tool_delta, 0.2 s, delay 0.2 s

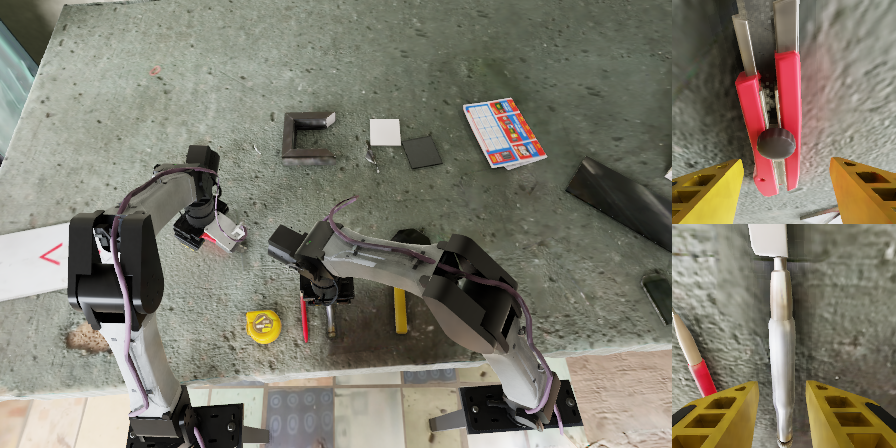R -31 819 267, 2 100 -1, 100 -2 7, 31. L -319 821 431, -23 97 9, -46 -2 -89, 59. Camera 847, -2 88 48, 100 2 0

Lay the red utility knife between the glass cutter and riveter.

R500502459502501500501 L501495511502499501501
